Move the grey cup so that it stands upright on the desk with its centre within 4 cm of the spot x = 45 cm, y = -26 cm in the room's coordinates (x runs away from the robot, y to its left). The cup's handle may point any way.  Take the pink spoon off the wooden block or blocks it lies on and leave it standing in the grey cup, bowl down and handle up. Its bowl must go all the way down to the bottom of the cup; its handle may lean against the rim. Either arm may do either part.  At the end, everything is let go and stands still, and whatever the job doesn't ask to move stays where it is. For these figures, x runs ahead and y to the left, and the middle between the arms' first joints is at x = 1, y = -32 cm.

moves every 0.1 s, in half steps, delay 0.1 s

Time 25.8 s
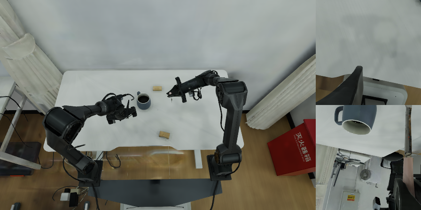C562 R518722385416554489523516404011 L461732355504598519596491528100

R413492518
R411492517
R413492518
R411492517
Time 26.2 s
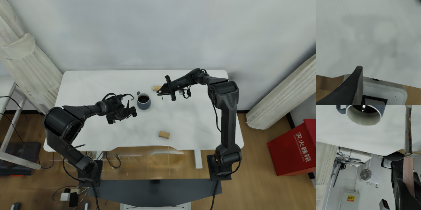C562 R502721387416554489523516404011 L461732355504598519596491528100

R410490518
R413490518
R411494517
R409498516
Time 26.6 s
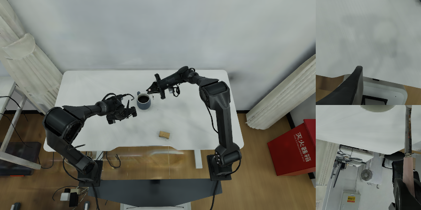C562 R490721389417554489523516404011 L461732355504598519596491527100

R414502516
R433530513
R453556510
R469570509
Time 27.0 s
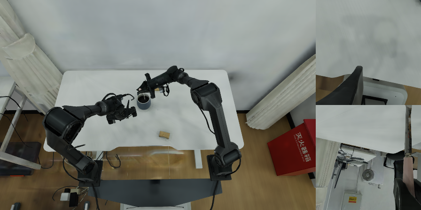C562 R477723391417554489522515404011 L461732355504598519596491527100

R480570507
R489562509505504504490
R490550507505502504490
R491542506506502502490
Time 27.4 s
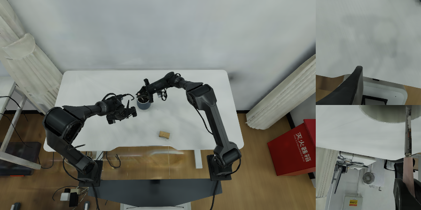C562 R476737391417554489522514403011 L461732355504598519596491527100

R492524507
R492518507
R492516507
R492516507
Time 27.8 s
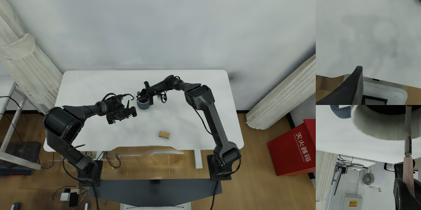C562 R476741391417554490522515404011 L461732355504598519596491527100

R492516507
R492514507
R492514507
R494514505
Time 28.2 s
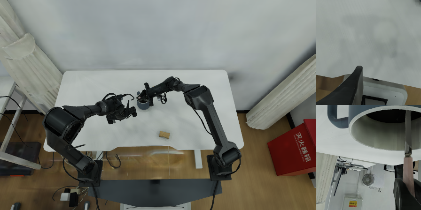C562 R476745391417554489522515404011 L461732355504598519596491527100

R494510505
R494506505
R495506504
R496506505
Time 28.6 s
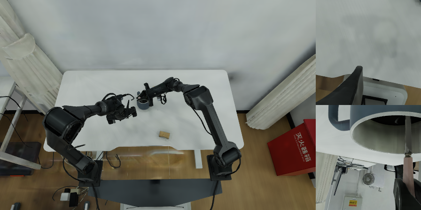C562 R475746392416554490521516404011 L461732355504598519596491527100

R496506502
R496506502
R496506502
R496506502
R496506502
R496506502
R497504500
R500504500
R501504498
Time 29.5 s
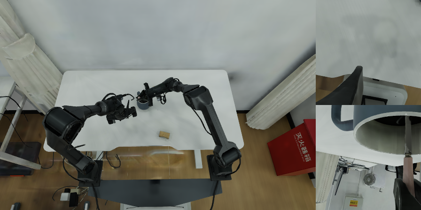C562 R475746392416554492521517404011 L461732355504598519596491527100

R501504498
R500504497
R501504498
R501504498
R500504497
R500504497
hold
R501504498
R501504498
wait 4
R501502498498500499523
R501502498498500499523
R501502498498500499516
hold
R498494499
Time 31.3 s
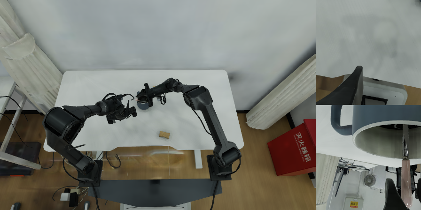C562 R475747392416554492520517404032 L461732355504598519596491527100

R498494499
R498494499
R513486499500498500508
R524476500500498500508
R549458504500500503508
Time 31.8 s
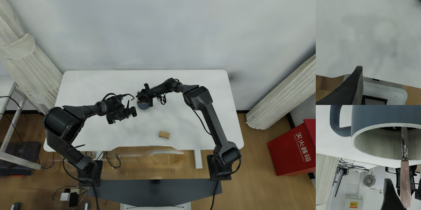C562 R475747392417555491521516404037 L461732355504598519596491527100

R570440509
R581426512502498504505
R582422510
R565434506
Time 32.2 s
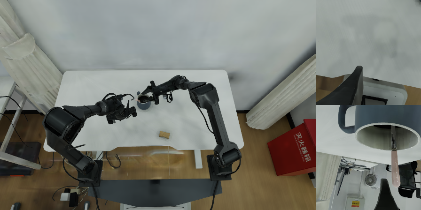C562 R486740393417555492519516403044 L461732355504598519596491527100

R549446501
R527464497
R514476495
R506484495
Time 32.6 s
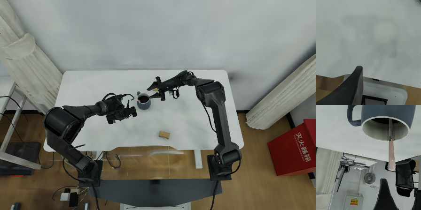C562 R493734395416554492521517404045 L461732355504598519596491527100

R505486494
R505488496
R504488498
R503488500
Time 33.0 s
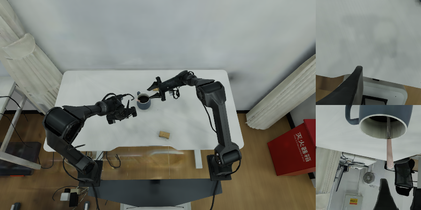C562 R493733394416554491521517404045 L461732355504598519596491527100

R503488500
R503490500
R503490500
R503490500
R503490500
R503490500
R503492500
R503494500
hold
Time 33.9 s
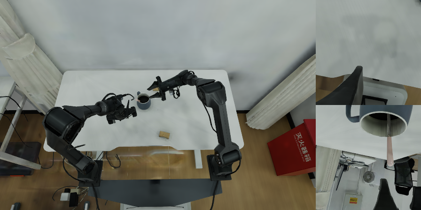C562 R493732394416554491521517404045 L461732355504598519596491527100

hold
hold
hold
hold
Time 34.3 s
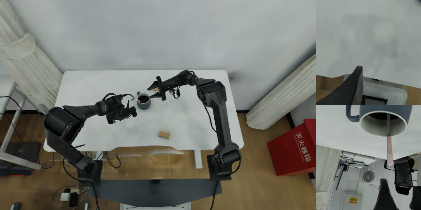C562 R493732394416553491521517404045 L461732355504598519596491527100

hold
hold
hold
hold
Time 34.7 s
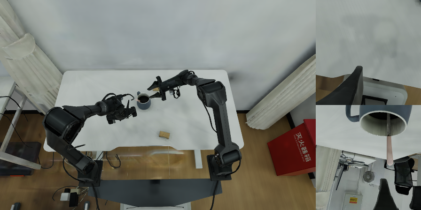C562 R493732394416553491521517404045 L461732355504598519596491527100

hold
hold
hold
hold
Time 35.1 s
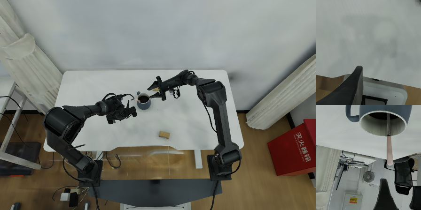C562 R493732394416553491521517404045 L461732355504598519596491527100

done
